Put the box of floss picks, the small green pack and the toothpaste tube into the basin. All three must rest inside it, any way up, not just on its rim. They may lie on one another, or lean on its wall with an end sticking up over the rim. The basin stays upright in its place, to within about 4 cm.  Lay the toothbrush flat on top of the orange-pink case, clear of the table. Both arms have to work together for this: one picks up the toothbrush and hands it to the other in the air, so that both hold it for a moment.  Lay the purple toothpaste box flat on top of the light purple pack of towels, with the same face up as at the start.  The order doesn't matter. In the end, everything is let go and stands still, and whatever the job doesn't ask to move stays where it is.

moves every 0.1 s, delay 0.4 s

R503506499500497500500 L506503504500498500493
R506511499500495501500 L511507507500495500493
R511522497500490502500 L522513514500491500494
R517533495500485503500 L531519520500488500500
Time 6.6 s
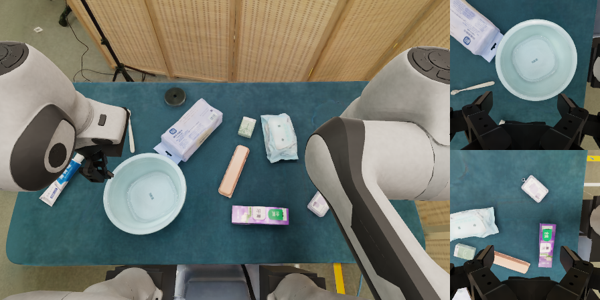C568 R556636296499600499497499400085e552552178 L431637301498600500496500400085e426552183

R521542493499482503500 L539525525499486499500
R523547492499481503500 L543529528498485498500
R523549493498480503500 L543530529497484498500
R522549494498479503500 L543529531497484498500
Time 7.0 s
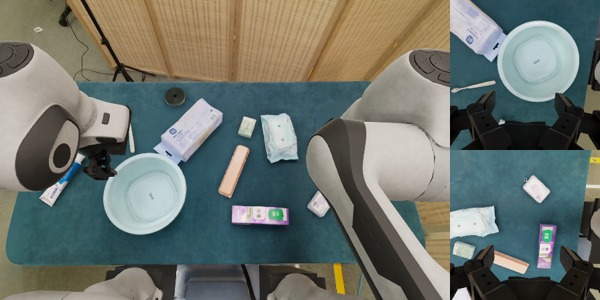C568 R557638296497600500504500400085e552552179 L434638303497600502502502400078e427551185

R522549494498479503500 L543528531497484498500
R521549495497479503500 L544528531497483498500
R521549495497479502500 L544527531498483498500
R521549495497478502500 L544528530498483497500
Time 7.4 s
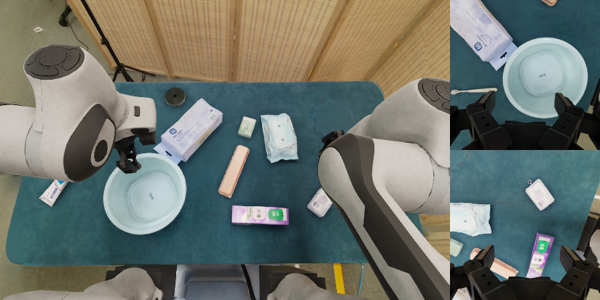C568 R563648294494600499520501402085e554551180 L443644308497600502515503401078e429548193

R521549495497478502500 L544528530498484497500
R521549494496478502500 L543528530498483497500
R521549493496479502500 L543528530498483497500
R522549493496479502500 L542528531498483498500
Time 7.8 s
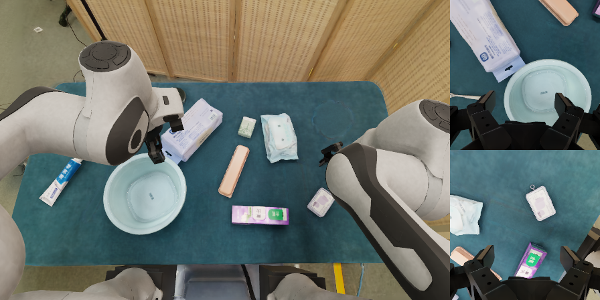C568 R570662292490599497541501409085e557548188 L456651316496600502532503405078e432544208

R522549493496479501500 L541528531498484498500
R522548493496479501500 L540529532498484499500
R520543494496482500500 L538529532499484500500
R517538495496484500500 L538530533499484500500
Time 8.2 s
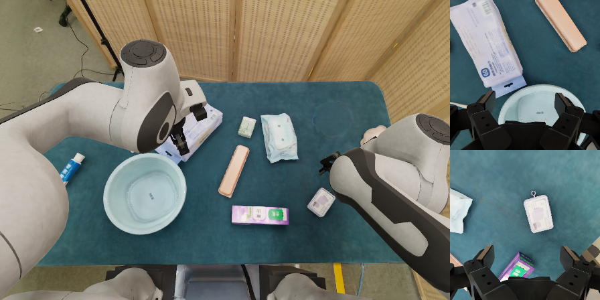C568 R576674290488599494559502419085e560546198 L468658323498600501547501412078e434544221

R512526498496489500500 L540530532499485500500
R508516501497493500500 L541530532499485500500
R504509503498496500500 L542530531499485500500
R502505503 L542530531499485500500
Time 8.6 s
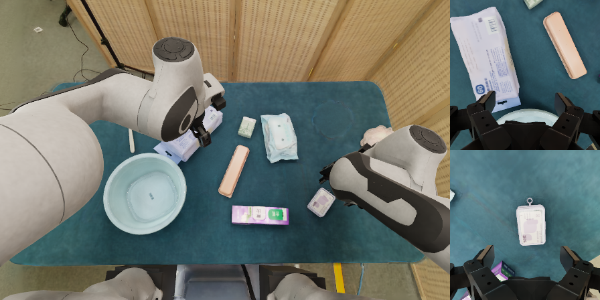C568 R581685288488599490572502431085e562544210 L478664330499600500561500421078e436546234

R501504502 L542530531500484500500
R501505501 L542530532500484500500
R502505501 L541531533500484500500
R501504501 L540531533500485500500
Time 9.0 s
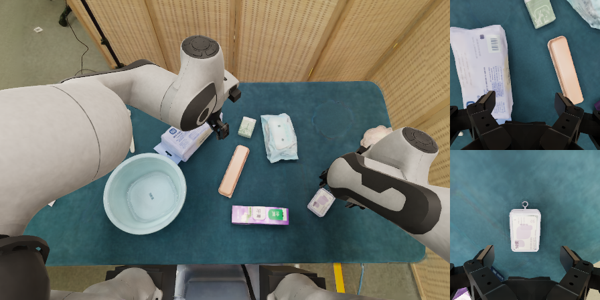C568 R583688288489599487576500435085e562544216 L489670337500600499573500431078e438550248

R501503501 L539531533500485501500
R500502501 L537530532500485501500
L528524525500489501500
L524522522500490501500
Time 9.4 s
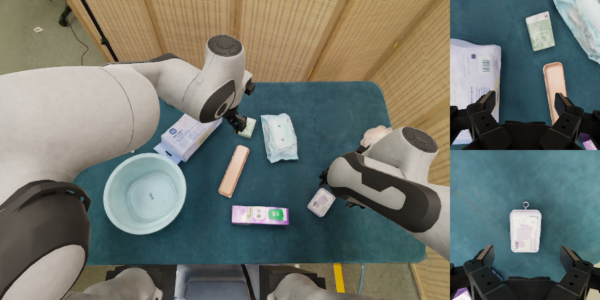C568 R583689288489598487576500436085e563544217 L500676343500600499582499442078e441555258

L519519519500491502500
L517516518500492502500
L515514516500493503500
L511512512499495503500
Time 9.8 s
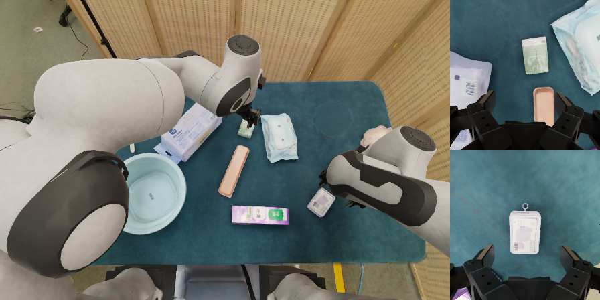C568 R583690288489598486577499436085e562544219 L511683351502600499589498455078e447563267

L509512510499496503500
L507511509500496502500
L507511509500496502500
L507511509500496503500
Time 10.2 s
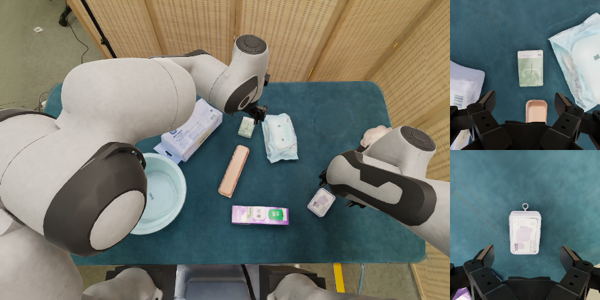C568 R583690288489598486576499436085e562544219 L515685354502600500592498461078e449567271

L508512509500496503500
L508512509500496503500
L506511507500497503500
L503509506499498503500
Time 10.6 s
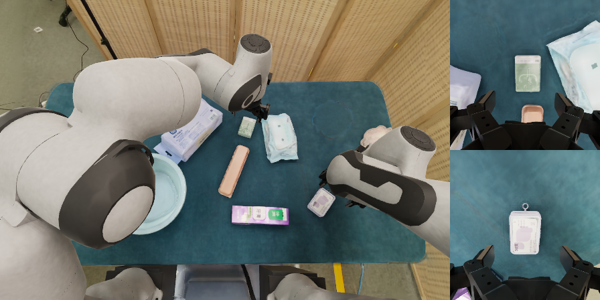C568 R583690288489598486576499436085e562544219 L518687356502600500593498464078e451569273

L500508505
L499507504
L499506504
L500506503
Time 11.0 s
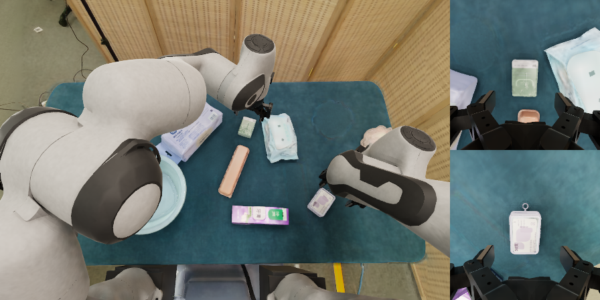C568 R583690288489598486576499436085e562544219 L520688357502600500594498467078e453571274

L501506503
L501505502
L501503501
hold
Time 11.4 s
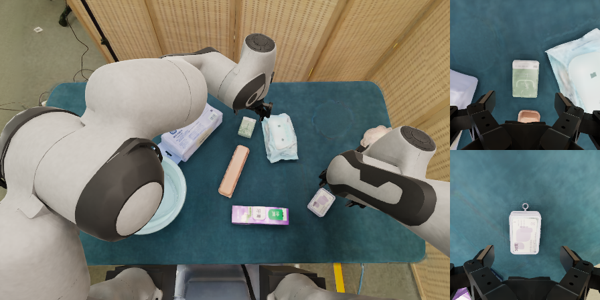C568 R583690288489598486576499436085e562544219 L519688358501600499594499467078e453572275

hold
L499498500
L499498499
R500501498 L499498499
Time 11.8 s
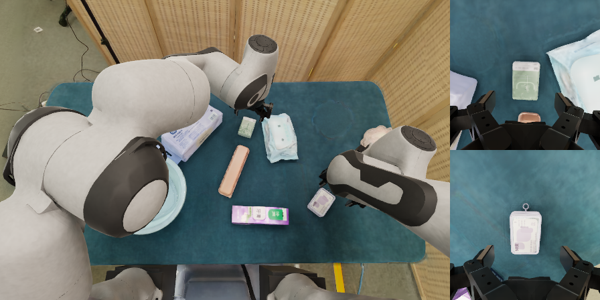C568 R583689289489598486576500436085e562544218 L520690358500600499595500468078e454573276

R500501498 L499499498
L499499498
L499499498
L499499498
L499499498
L499499498
L499499498
R499508499 L499507498
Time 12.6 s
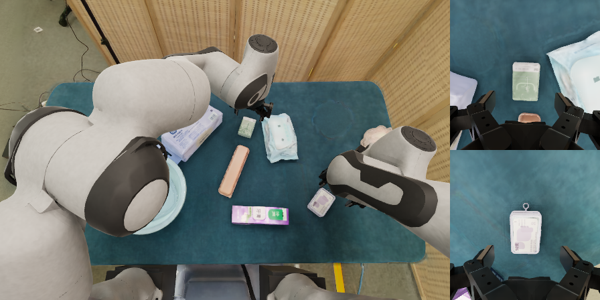C568 R583689288489598486576500436085e563544218 L520690359499600499595500468078e454574276

R497516499 L499515498
R496530497 L500529499
R496542496 L501541500
R498547496498499498500 L504545503
R502548496496499497500 L505546504
R505542497495498496500 L505538505
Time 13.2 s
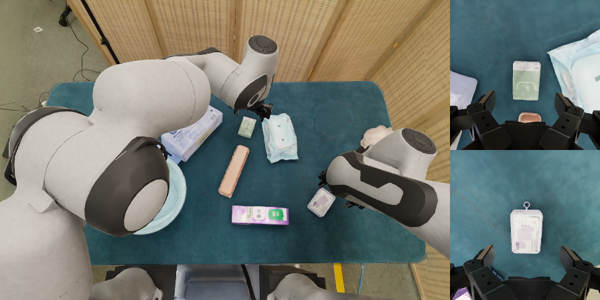C568 R582690288487598488576502435085e562544219 L519691358499600498595501467078e454574276

R506535499496498495500 L505530506502500498500
R505527502496498495500 L506521508502500498500
R504521505497498496500 L506515508503500498500
R503516507498498497500 L506512509502500498500
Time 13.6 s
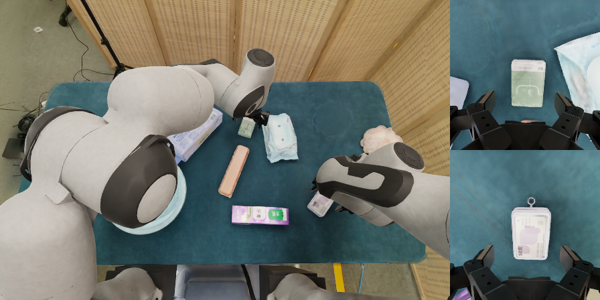C568 R579701285484598490575505434085e561545229 L518703356498600497594501467078e456578279

R504514508498498497500 L506510508502500498500
R505512507498498497490 L506509508502500498490
R505511507498498497490 L506508509502500498490
R505510506498498497483 L506507509502500498483
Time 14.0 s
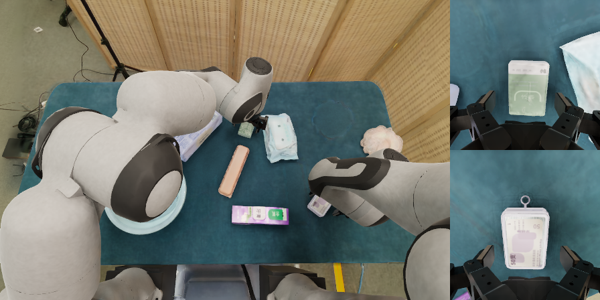C568 R579706284486598488575503434085e559547237 L518707356498600498594501467078e457581280

R505509506498498497492 L506507508502500498492
R505508506498498497487 L506506508502500498487
R505508506498498497494 L505506507502500498494
R505507505497499497488 L504504505501500499488
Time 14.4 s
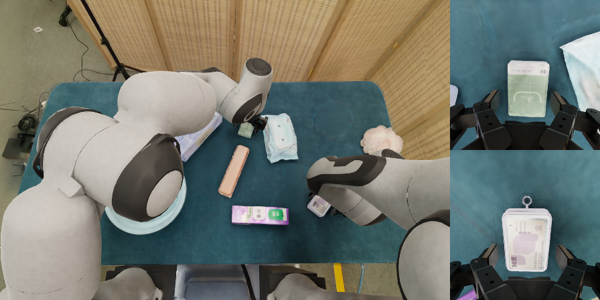C568 R579707284486598488575503434074e558548239 L518708356498600497594501467067e457581280

R504507504497499497494 L503501504501500499494
R504506503497499498495 L502500504501500499494
R504505502497499498500e497504511 L502499503
R504504502497499498460 L501499502500500500460
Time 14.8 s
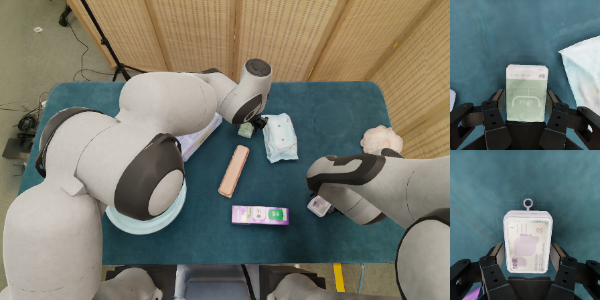C568 R580707285486598489576503435061e558548239 L519709357499600499594500467053e457582281

R504504502497499498460 L501499502500500500460
R504503501497499498460 L501498501500500500460
R504503501497499498490 L500498501500500500460
R504499501497499498490 L500495500500500500460
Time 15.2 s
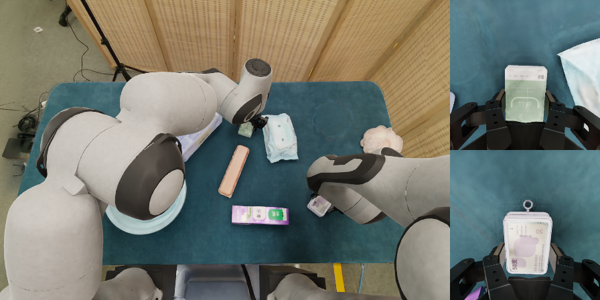C568 R580706285486598489576503435055e558548239 L520708358500600499594500467046e457582281

R504494501497499498490 L500491500500500500460
R503486501497499498490 L500482500
R502478501497500498490 L499474499
R499467502 L498464498
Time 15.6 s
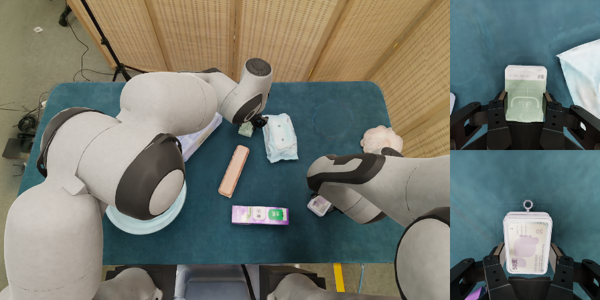C568 R580706286486598489576503435055e558548239 L520708358500600500594500467042e457582281

R497459502 L497456495
R496455501 L496452492
R498454500 L497451490
R500466498 L497463489497500500490
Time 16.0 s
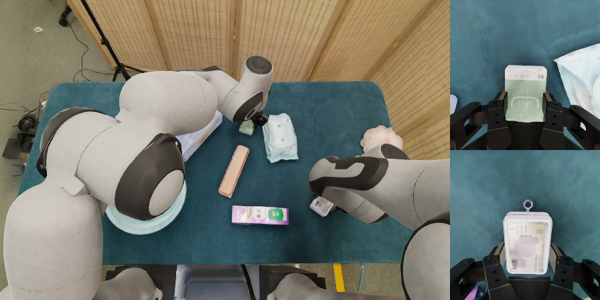C568 R582704286489598486577499436055e560547234 L521705360501600501594500467042e457581280

R502478497 L497476488496500500490
R503490495 L497488487496500499490
R503498493498501498490 L497495486495500499490
R503501492497501497490 L498496486496500499490
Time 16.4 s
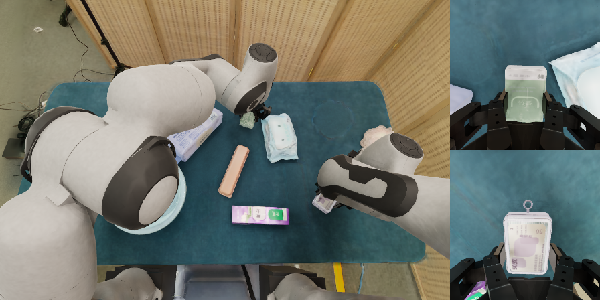C568 R580694287488598486577501436055e562545223 L521695361499600503594502467042e456577277

R503501492497501497490 L498496487496500498490
R503500494498501498490 L499496489496500498490
R502499496 L498495491497500499490
R501499498 L496494494
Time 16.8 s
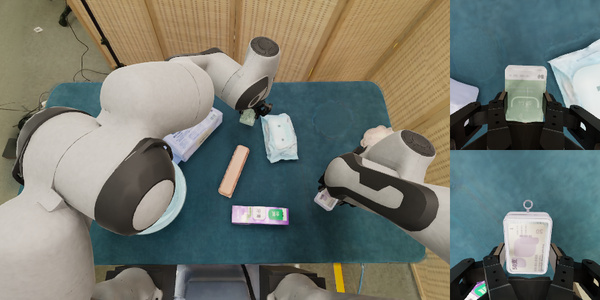C568 R580689288486598488577503436055e563544216 L520691361498600503594502467042e456575276

L497495497
L497497499
hold
R499498501
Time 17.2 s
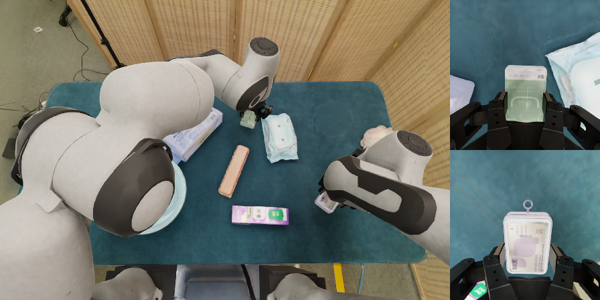C568 R581690286488598486576500435055e563544216 L521691359499600499595500468042e455574276

L501502501
L502502501
L502502501
L502502502
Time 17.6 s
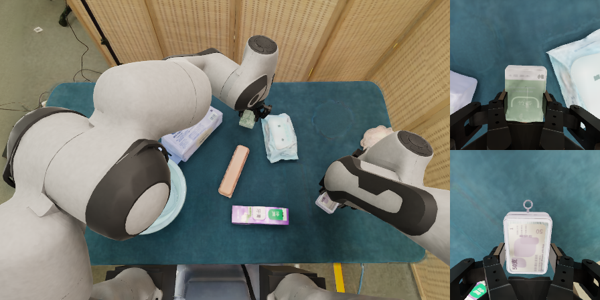C568 R581690286488598486576500435055e563544216 L519690358500600499595500467042e454573275

L502502502
L502502502
L502502502
L502502502
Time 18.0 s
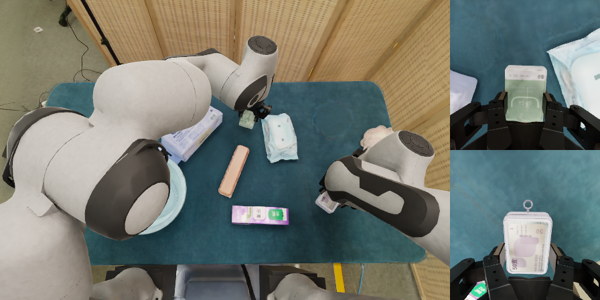C568 R581689286488598486576500435055e563544215 L519690358500600499595500467042e454573275

R493499500 L498495500500501500490
R485498500 L495489498
R472496500 L484484491500502500490
R460494501 L474479484501503500490
R452492501 L462480476500504500490
R448491501 L456481470501505500490
R448490500 L453486468501505500490
R448490500 L453490467502504499490
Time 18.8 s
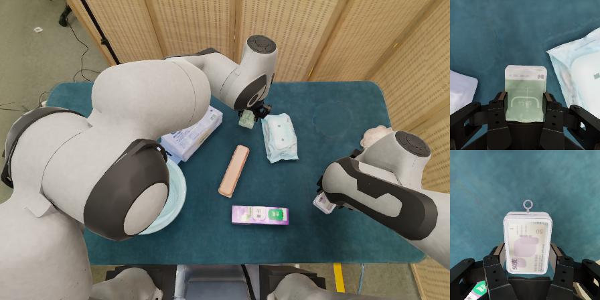C568 R578689286488598486576500435055e563544214 L519689358500600499594500466042e454572274

R448490500 L454493466502504499490
R447491500 L455494466502504499490
R446491500 L456494467502504500490
R445492500 L457493468502504500490
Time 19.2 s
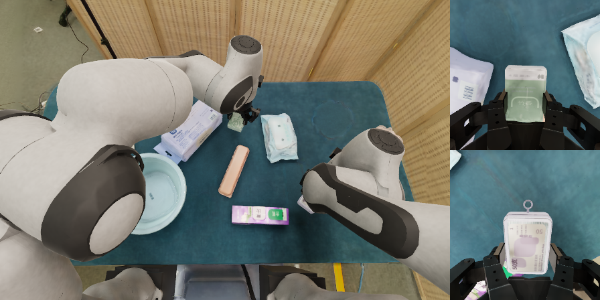C568 R564687286490598486577499436055e562544210 L508685352499600498593500462042e448564269

R445492500 L457493468502504499490
R445492499 L457493469502505499490
R446492499 L456493469503505499490
R446491499 L456493469503504499490
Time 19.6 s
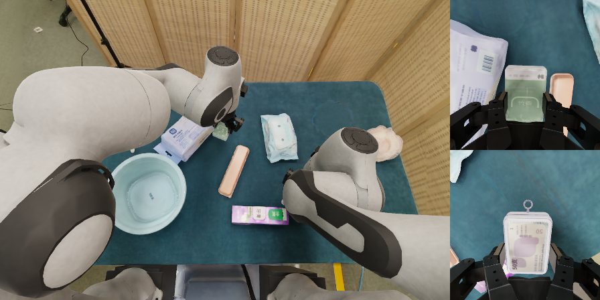C568 R549684286490599486577499436055e562544206 L494686343499600497591500458042e443557261

R446491500 L457492469503504500490
R445490501 L457492469503504500490
R444490502 L457492470503504500490
R444490503 L457492471503504499490
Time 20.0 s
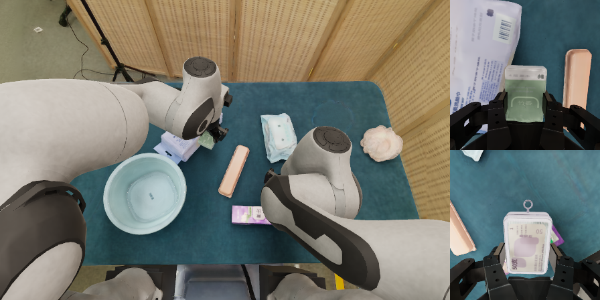C568 R535682285490599487577499436055e561544205 L482686335500600497589499454042e439552253

R445491503 L456493471503504500490
R447493503 L455493472503504500490
R453496502497501501490 L455493472503504500490
R458499502497501501490 L456493472504504500490
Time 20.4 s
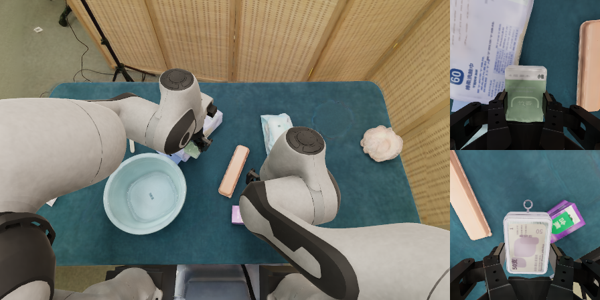C568 R523680285490599488577500436055e560544205 L472685328500600497587499451042e436549246

R469503503496501501490 L457493472504504500490
R477506503496501501490 L457493471504504500490
R484508503496501501490 L457493471503504499490
R486508503496501501490 L457493472503504499490
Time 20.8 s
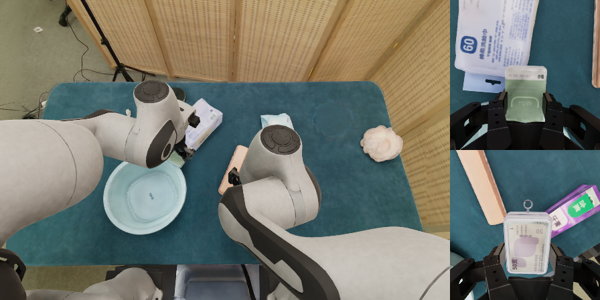C568 R510676284489599490577501436055e560544206 L458685319500600496584498446042e433546237

R486508502496501501490 L458496473504504500490
R486507503496501501490 L458499473504504500490
R488508502497501501490 L462508474504504500490
R492508501497500500490 L463514475504505500490
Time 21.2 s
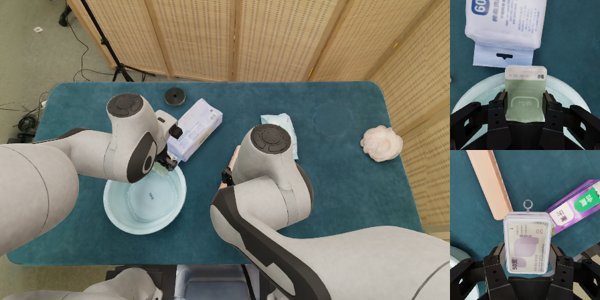C568 R508675285490599489577501436055e559544206 L447685312500600496582498443042e431544230

R497508499 L471525481503504500490
R500506499 L479531486503504501490
R501502499 L487527493502503501490
L492529497
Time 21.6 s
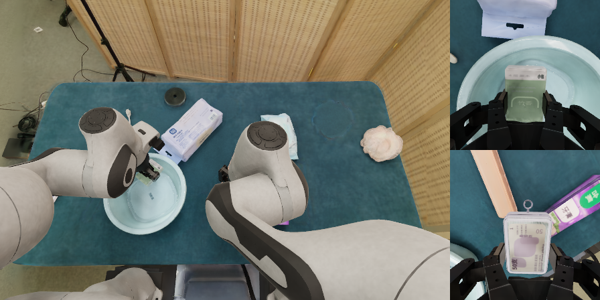C568 R505676285488599488576501435055e557544209 L434688304500600497580498440042e429544224

R501497500 L494529501
R501497500 L494528502
R501497500 L493524502
R502497500 L493521503
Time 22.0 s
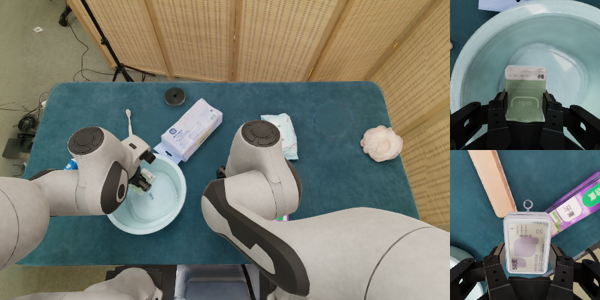C568 R504678285489598485576499435055e555544212 L430694299501600499579499439042e428544226

R502497500 L493518504
R502497500 L494516505
R502497499 L495515506
R502498499 L495515506
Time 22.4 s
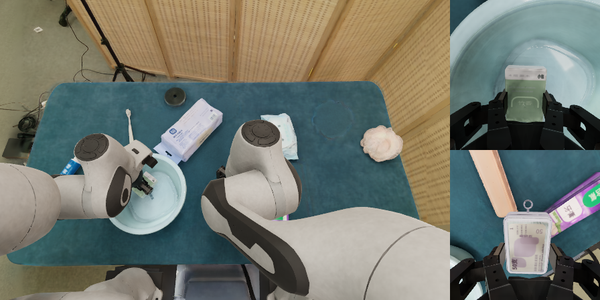C568 R504678285489598485576499435055e555544212 L429700298501600499579499439042e428545235

R502499498 L495515506
R503500498 L495514507
R503501497 L496511507
R503501497 L496509507
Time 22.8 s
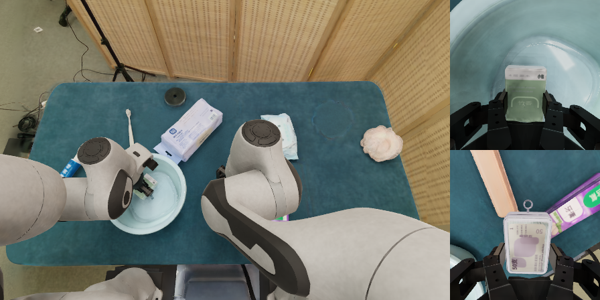C568 R504677286489598486576500435055e555544212 L429704298500600499579499438042e428546239

R502501498 L496507507501502501519
L496506507501502501519
L496505507501502501519
L497505507501501500513
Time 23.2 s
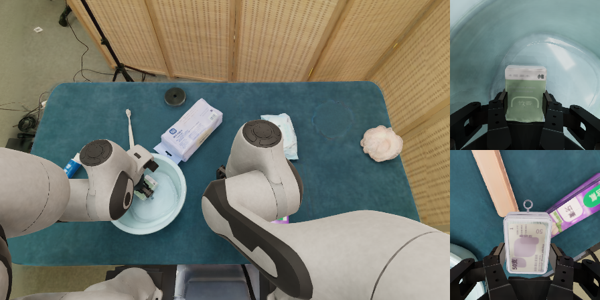C568 R504677285488598486576500435055e555544211 L429706298500600499579499438042e427547242

L498505506
L499504504
L500503502
hold
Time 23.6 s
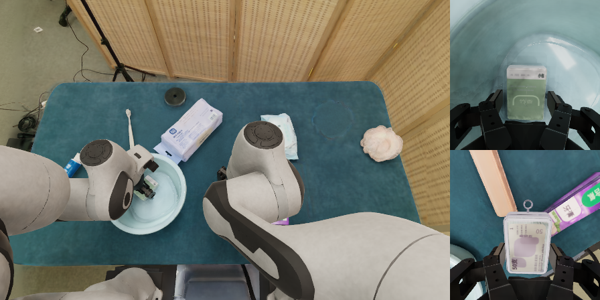C568 R505677285488598486576500435055e556544211 L428706299500600499578500437061e427547243

hold
L501498499
L501498499
L500498499
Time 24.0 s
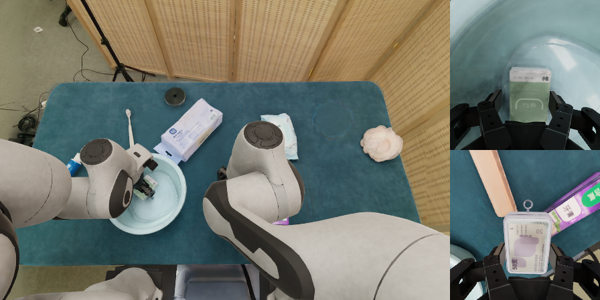C568 R505677285488598486576500435055e556544211 L427708300500600499578499438061e427548246

L500498499
L500498499
L500498499
L500498499
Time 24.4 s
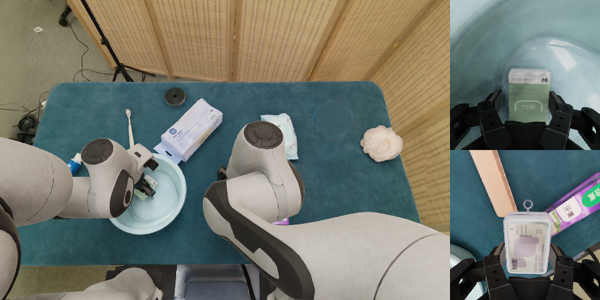C568 R505677285488598486576500435055e556544211 L428708300500600499578499437061e427548246

L500498499
L500498499
L500498499
L500498499
L500498499
L500498499
L500498499
L500498499
L500498499
R493500501 L500492499
R486500501 L500486498
R472500500 L500473498
R460501499 L500463497
R451503499 L498454497499500500505
R446506499 L496449497499499500505
R445509500498501498490 L488451497500499500505
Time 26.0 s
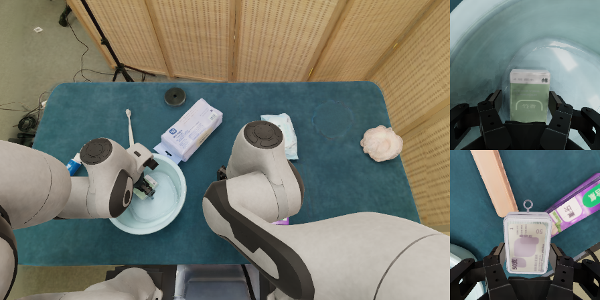C568 R503676285488598487576501436055e555544211 L428705300500600500577500437061e427547241

R445511501497502498490 L480456498500498500500
R445511502497502498490 L469468499500497500500
R445511502497502498490 L461478500499497500500
R445511502498502498490 L455488502498497500500
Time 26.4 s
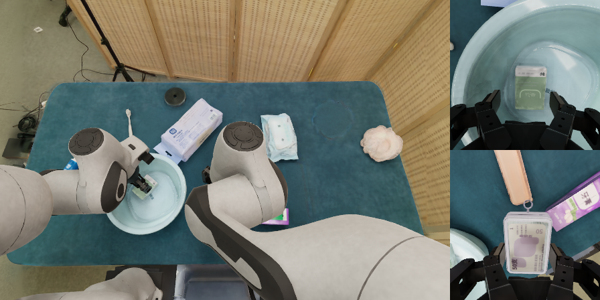C568 R492674285487598488577503437055e553544212 L427694301500600500577500437065e428544229

R445511501498502499490 L452495504497497500500
R445511500498502499490 L451498507497497500500
R445511499497502499490 L451500510497498501500
R444513499497502499490 L450503511496498501500
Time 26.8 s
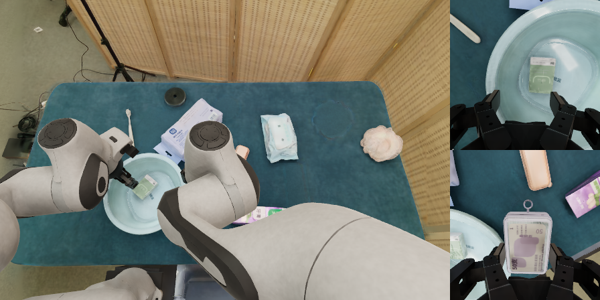C568 R479674285488599488578502437055e547544218 L419684302500600502579501439066e428543216

R444514499498502498490 L449506512495498501500
R446520499498502498490 L448509512494498501500
R447525499498502498490 L447511513494498501500
R454535500498502498490 L447512513494498501500
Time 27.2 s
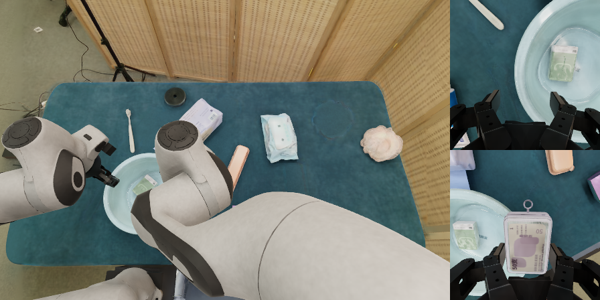C568 R464675285487598488578502437055e539545225 L404681303501600504582502442066e426544215

R460543501499501497490 L446512513494498501500
R469551501499501497490 L446512512494498501500
R476555501499501497490 L446512512494498501500
R482554500500501497490 L446512512494498500500
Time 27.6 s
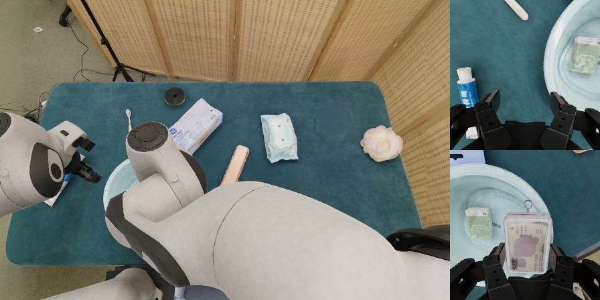C568 R450677284486598487577502436055e532548231 L391680306501600505583502445066e424544220

R485549500 L449513511494498500500
R487537499 L460513510495498500500
R489528499 L466516510495498499500
R490520499 L472517509495499499500
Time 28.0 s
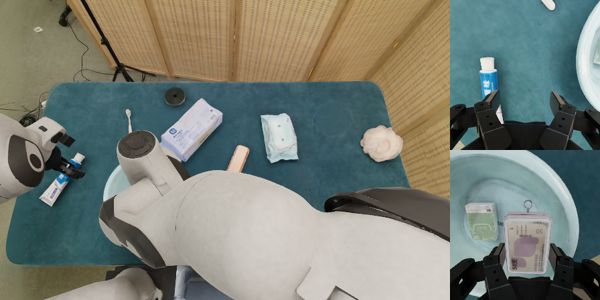C568 R445688285487598486577501436055e524552238 L378680308500600504585502447066e420544226

R491517499 L475517508496499499500
R491516498 L477517507496498499500
R492515497 L481515507496498498500
R492515497 L483516506496499499500
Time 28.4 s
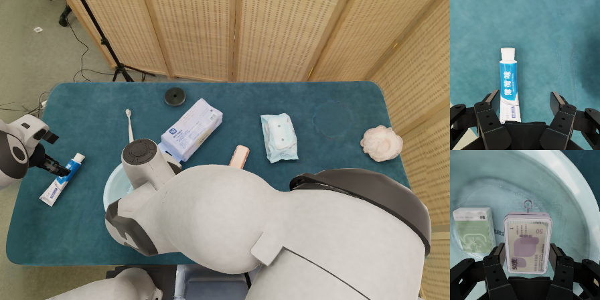C568 R443698285487598486576501435055e518557243 L367681310499600503585503448066e417545232

R492515497 L485516506497499499500
R492515497 L486517505497499499500
R492515497 L486518505497499499500
R492516497 L485519506497499499500
